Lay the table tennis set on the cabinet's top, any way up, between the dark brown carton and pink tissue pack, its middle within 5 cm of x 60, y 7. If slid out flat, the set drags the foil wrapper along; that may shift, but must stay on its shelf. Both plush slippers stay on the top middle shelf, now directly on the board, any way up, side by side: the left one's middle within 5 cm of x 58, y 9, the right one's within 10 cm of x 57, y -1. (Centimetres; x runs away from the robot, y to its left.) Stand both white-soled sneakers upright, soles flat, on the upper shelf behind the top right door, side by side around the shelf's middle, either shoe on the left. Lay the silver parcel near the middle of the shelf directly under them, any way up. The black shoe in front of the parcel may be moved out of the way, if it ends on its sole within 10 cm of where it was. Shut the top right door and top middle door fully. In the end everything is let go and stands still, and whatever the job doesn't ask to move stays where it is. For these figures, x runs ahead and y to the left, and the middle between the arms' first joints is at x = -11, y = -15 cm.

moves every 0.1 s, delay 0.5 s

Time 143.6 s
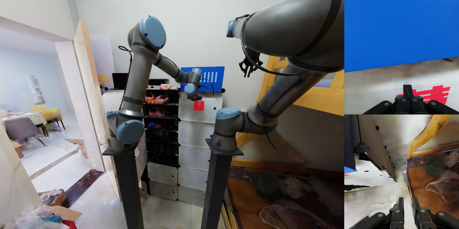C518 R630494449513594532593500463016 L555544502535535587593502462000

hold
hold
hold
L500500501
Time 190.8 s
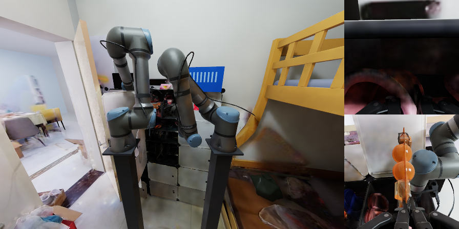C518 R471551463432500573505400504003 L447546557513510599599500487022

hold
hold
hold
hold
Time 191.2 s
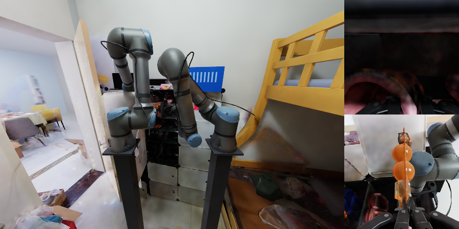C518 R471551463432500573505400504003 L447546558512507599599500488022

L500501500500500500538
L500501500500500500538
L500500500500500500537
L500500500500500500523
L500500500500500500510
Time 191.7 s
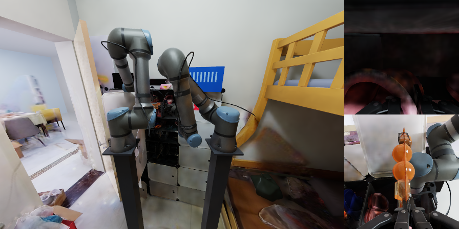C518 R471551463432500573505400504003 L447546558511506599599500489022

hold
hold
hold
hold
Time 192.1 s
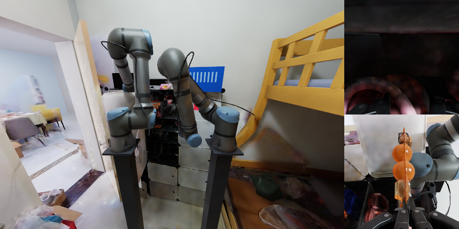C518 R471551463432500573505400504003 L447546558511507599599500489055

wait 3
L499499494498501500500
L497499488496502501500
L496498484494503501500
L496499484493503501500
L497498484493502501500
L497498487495502501500
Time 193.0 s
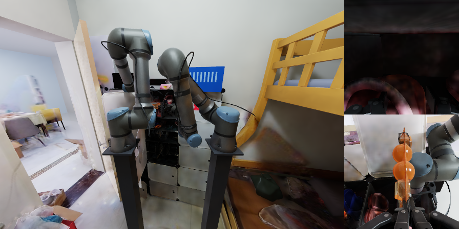C518 R471551463432500573505400504003 L447546558511507599599500489060

L497498487497501501500
L496499486
L497499483498501501500
L496499483
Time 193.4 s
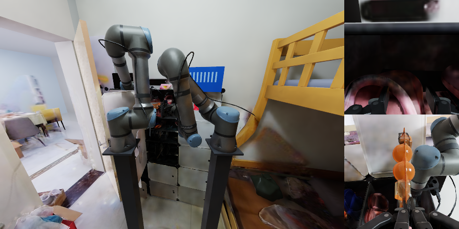C518 R471551463432500573505400504003 L446546552515514598599500485060

L497499483498502500500
L496499484498502500500
L496499484498502500500
L496499485498501501500
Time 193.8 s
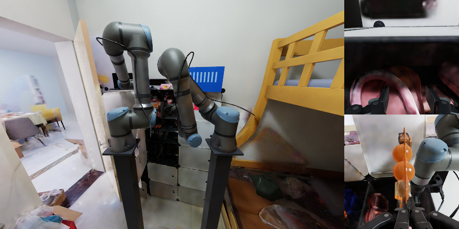C518 R471551463432500573505400504003 L445546547516518597599500484060

L497487471493501502500
L497475459489501503500
L498461450485501503500
L499458452485500503500
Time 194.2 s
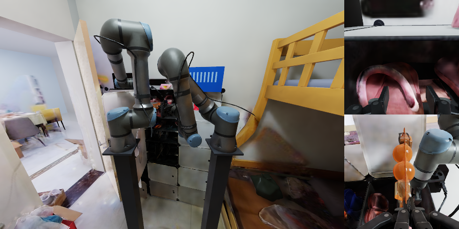C518 R471551463432500573505400504002 L444545542518520596598500482060

L499470470490500502500
L499486487496500501500
hold
hold
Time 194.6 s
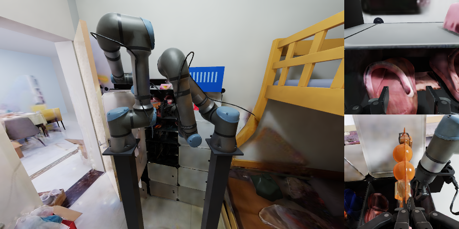C518 R471551463432500573505400504002 L443540530519530593598500480060

hold
hold
L491479498497502501500
L481458497495505502500
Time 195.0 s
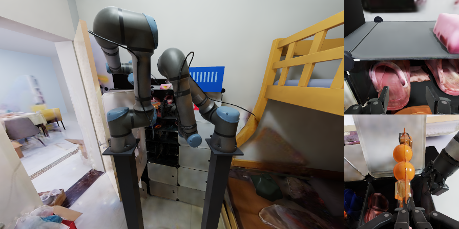C518 R471551463432500573505400504002 L443531521518541590598500480060

L472441496493506502500
L472443496493506502500
L467447497491506503500
L463451498491507503500
L456455499490507504500
L454458499490507504500
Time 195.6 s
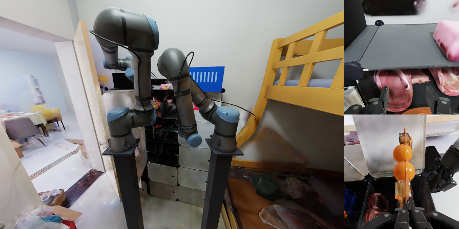C518 R471551463432500573505400504002 L439522520521545587597500477060

L451459497489507505500
L451461495489507504500
L451463488489507504480
L451466482489507505480
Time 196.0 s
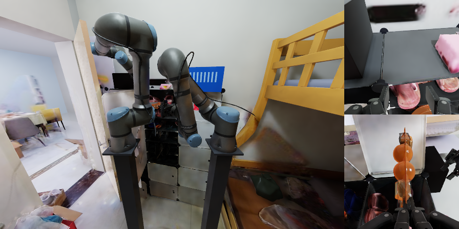C518 R471551463432500573505400504002 L427503519526554580595500469060

L451468475490507505461
L451469473490507505478
L451469472490507505461
L451469472490508506478
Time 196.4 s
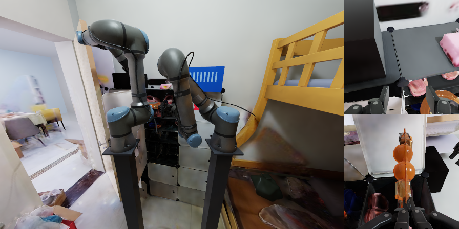C518 R471551463432500573505400504002 L410488517530566569592500460059

L469480482494505504480
L486492492497502501500
hold
hold
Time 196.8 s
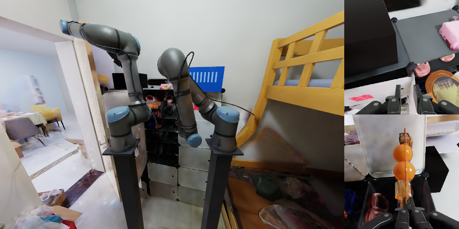C518 R471551463432500573505400504002 L392476509531576557588500452021

hold
R498481497496499499498
R496461494492499499498
R495445492490500499498
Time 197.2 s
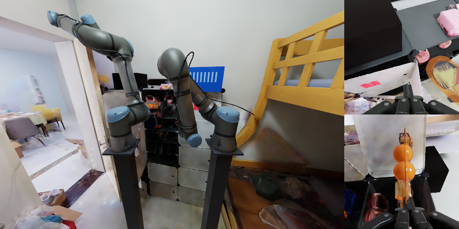C518 R471551463432500573505400504002 L382469503531581550585500448000

R494445492491501500498
R492445494494502500498
R491445495495502500498
R489446497498503500498
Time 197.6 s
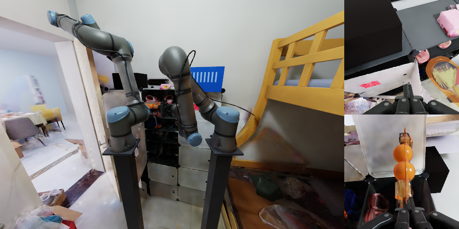C518 R471548462431502573504400506002 L382469503531581550585500448000

R489446497499503500498
R488446497500503500498
R488445497500503500498
R488445497500503501498
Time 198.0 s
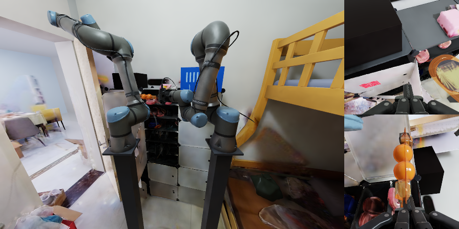C518 R468528460432510573503401516002 L382469503531581550585500448000

R487445497500503501498
R492465498
R497485500
hold
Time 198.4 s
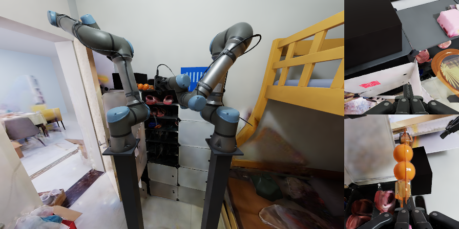C518 R464509459435511575503402518002 L382469503531581550585500448000

hold
hold
hold
R498501504
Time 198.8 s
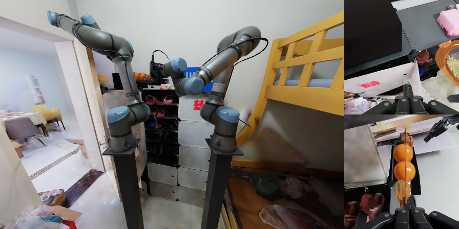C518 R460492458437511577505402518002 L382469503531581550585500448000

R493501515500502499498
R487501532500504499498
R482502551500506499498
R481504569501507500498
R483507584502507500498
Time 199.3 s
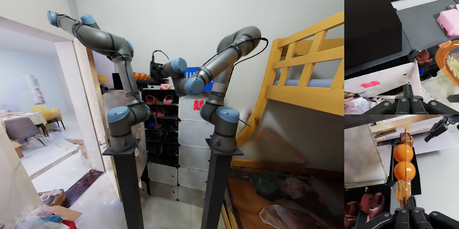C518 R460493458437511577505402518002 L382469503531581550585500448000

R490511596503508500497
R499514602504508500497
R508515602506508500497
R515515592506506500497
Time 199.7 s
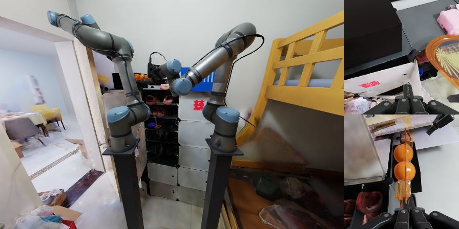C518 R455494470441511580505402517003 L382469503531581550585500448000

R517513573506505499497
R513509547504503499497
R506504521
R501500505
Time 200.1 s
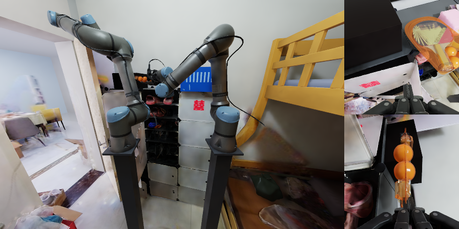C518 R452498504449508586506401513003 L382469503531581550585500448000

hold
hold
hold
R500504503499500500497
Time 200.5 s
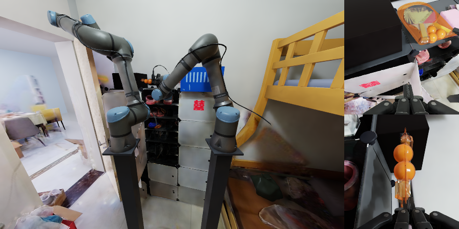C518 R457502528454503589506400506003 L382469503531581550585500448000

R501509506
R502513508498500499497
R502512507
R501511506498500498497
R501511506
R501510505
R502509505499500499497
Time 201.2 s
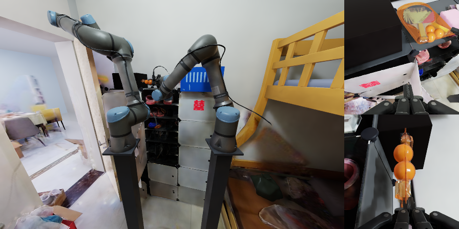C518 R458504530454504589505400507003 L382469503531581550585500448000

R501507504
R501507504
R501505503499500500497
R501505502497499498514
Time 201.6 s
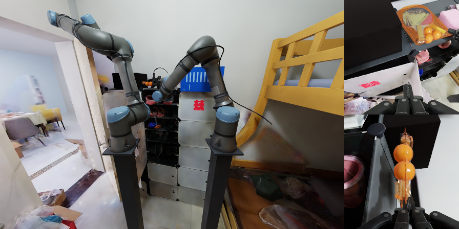C518 R458508532454506589503400509003 L382469503531581550585500448000

R501505501496499496505
R501505500496499495505
R501505500497500495494
R501505500497500496500
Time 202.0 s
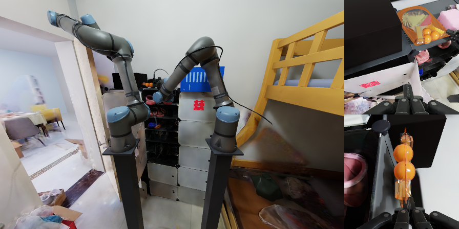C518 R458510533454507589502400509003 L382469503531581550585500448000

R501504500497500497500
R501504499497500497500
R501502500497500497500
R501502500496500497510
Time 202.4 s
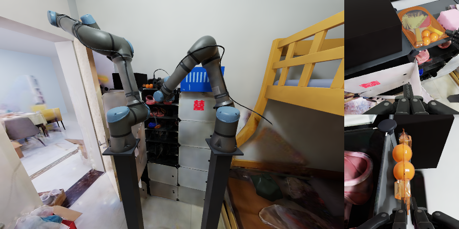C518 R458512534454513588498401513008 L382469503531581550585500448000

R500502501495500497510
R500502501494500497509
R500502501494500496500
R500502501494500496500
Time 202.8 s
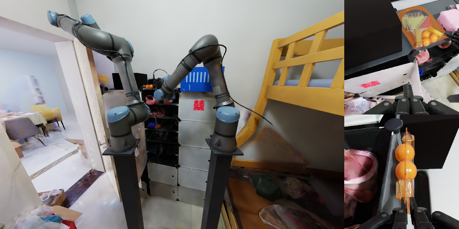C518 R458514534455518587493402517008 L382469503531581550585500448000

R500501501496500497500
R500500501495500497513
R500500502493500497513
R500499502491500496512
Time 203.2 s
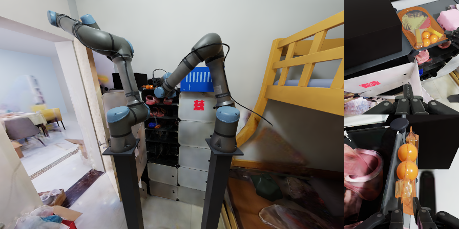C518 R458515534455526586489403523017 L382469503531581550585500448000

R500500503491500496500
R500499502494500497500
hold
hold
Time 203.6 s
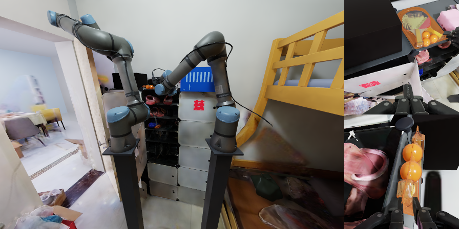C518 R458516534457533584484406529023 L382469503531581550585500448000

hold
hold
R503499494
R506499489
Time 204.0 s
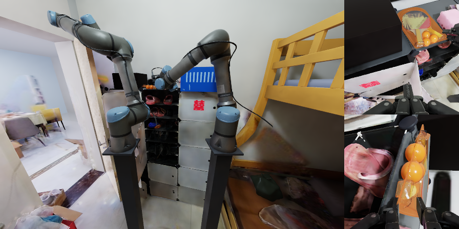C518 R458516535458543580480410538030 L382469503531581550585500448000

R508500484
R507500485
R507500484
R507500485
R508501484
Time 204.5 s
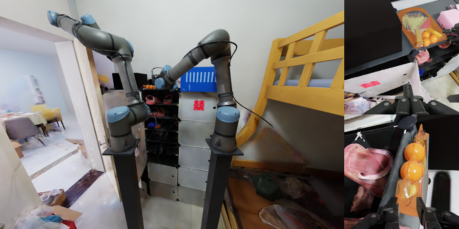C518 R459515534458543580480410538030 L382469503531581550585500448000

R506501489
R512488479497496498500
R519475469495493497500
R526464457493490496500
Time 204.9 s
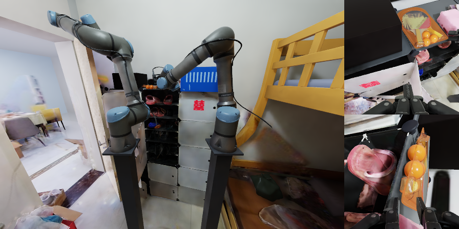C518 R461515529458543580481410538030 L382469503531581550585500448000

R526465457493490496500
R529465460492492497509
R531465463491494499509
R535465466490497501521
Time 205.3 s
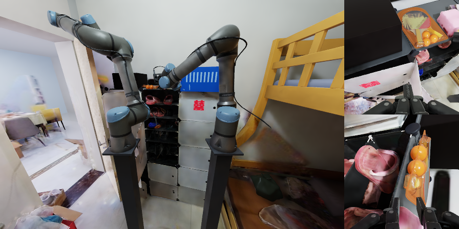C518 R465512523457545579479411539030 L382469503531581550585500448000

R536464468490498503513
R538464469489498503524
R538464470489498503513
R538463469489498503524
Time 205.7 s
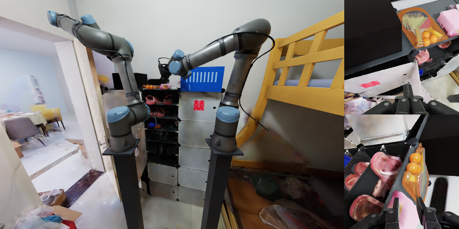C518 R475499508451553569470415544034 L382469503531581550585500448000

R538464469490499503516
R538464469490499503524
R538464469490499503513
R524477480493499502512
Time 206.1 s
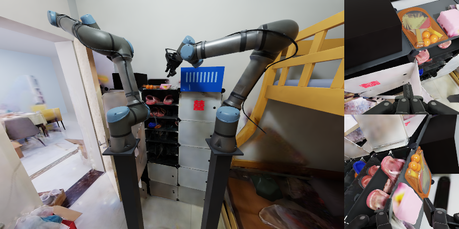C518 R488487497447560560471421554056 L382469503531581550585500448000

R510490491497499501500
hold
hold
hold
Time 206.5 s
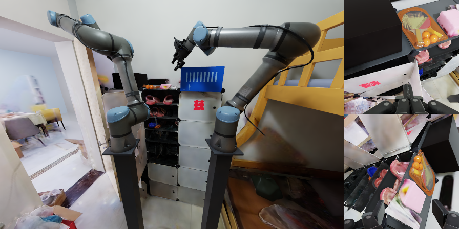C518 R502473485444566551473428564080 L382469503531581550585500448000

hold
hold
hold
L503501501
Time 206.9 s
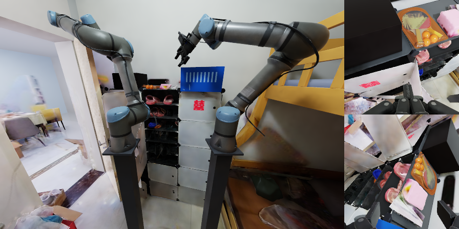C518 R506469482443567547473430566087 L382469503531581550585500448000

L510505502501498501500
L522510505503496501500
L534514506505494501500
L545518507506493501500
L553522505507492501500
L559527503509491500500
L563530500510491498500
L566533496511492496500
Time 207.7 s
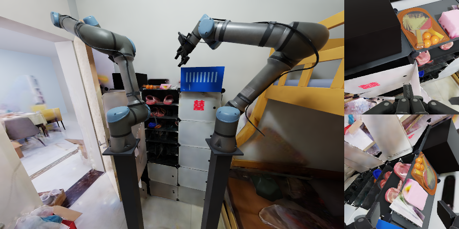C518 R506469482443567547473430566087 L387472504529580552587501450000

L567534492511493495500
L564536488512494493500
L560534486512495493500
L552532485511497493500
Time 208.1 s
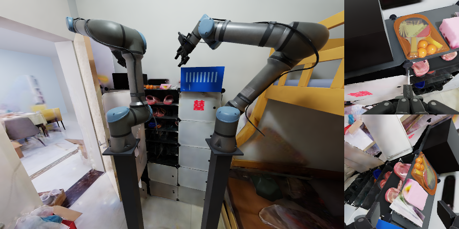C518 R506469482443567547473430566087 L405481506523575562591506460000

L544527486509498494500
L533522488506499494500
L521513492504499496500
L509505496
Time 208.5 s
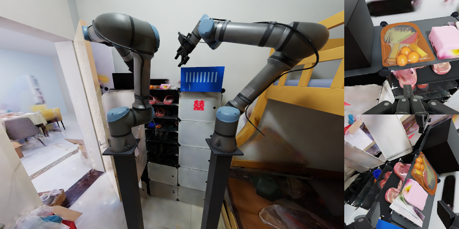C518 R506469482443567547473430566087 L429493503521564574595505469000

L502501499
hold
hold
hold
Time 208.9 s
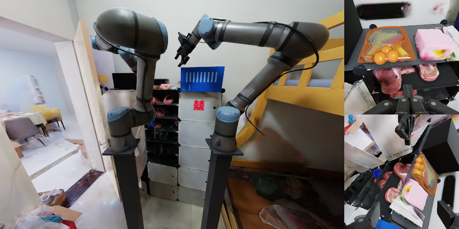C518 R506469482443567547473430566087 L443502499523555580596501471000

L500502500
L502509504
L504519508500500502500
L507529514500499502500
L511536517501499503500
L516540520503498502500
L521541521505498501500
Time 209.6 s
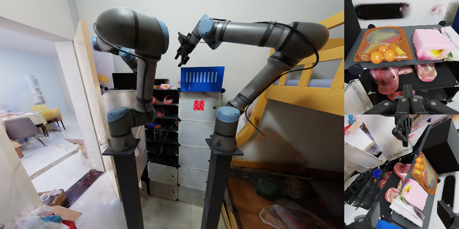C518 R506469482443567547473430566087 L445504499524553581596500472000

L526539521506497500500
L531536519507497498500
L534532515507497497500
L534527511508497496500
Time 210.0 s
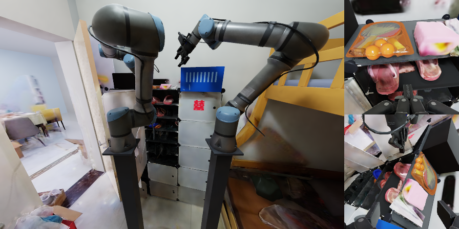C518 R506469482443567547473430566087 L448514504521553582596503473000

L533522507508498495500
L530517504507498495500
L523512501505499495500
L515507500503499497500
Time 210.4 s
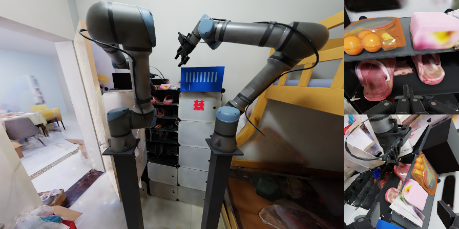C518 R506469482443567547473430566087 L457528511519546587597505476000

L506504500
L502501500
hold
hold
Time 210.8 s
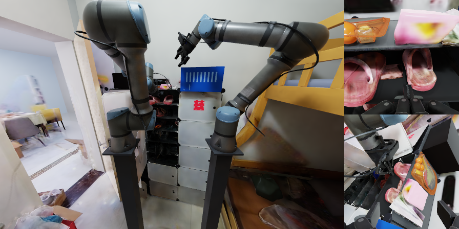C518 R506469482443567547473430566087 L469536514519537591598501479000

hold
L502503505501499500520
L503506510503499500520
L505508514504498500519
